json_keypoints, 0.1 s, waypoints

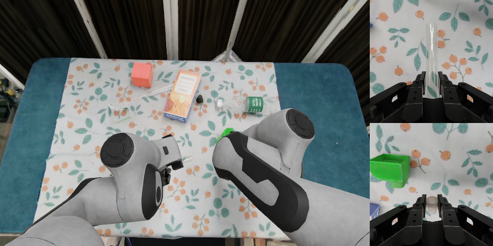R 416 -110 120, -2 27 -96, -99 -17 -3, 18. L 370 82 107, 11 -21 -97, -91 -42 -1, 19. Camera 234 20 858, 36 2 -93, 9 -100 2
{"right": {"points": [418.0, -142.6, 235.0, 434.7, -106.6, 120.2, 396.8, -113.0, 119.1]}, "left": {"points": [357.0, 107.2, 223.5, 351.9, 73.2, 106.8, 387.6, 89.9, 107.1]}}

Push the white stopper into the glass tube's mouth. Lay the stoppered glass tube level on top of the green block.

{"right": {"points": [421.8, -118.0, 233.9, 426.9, -81.9, 119.1, 406.9, -84.7, 119.1]}, "left": {"points": [340.5, 86.4, 236.8, 344.0, 57.5, 120.0, 361.8, 66.8, 119.9]}}
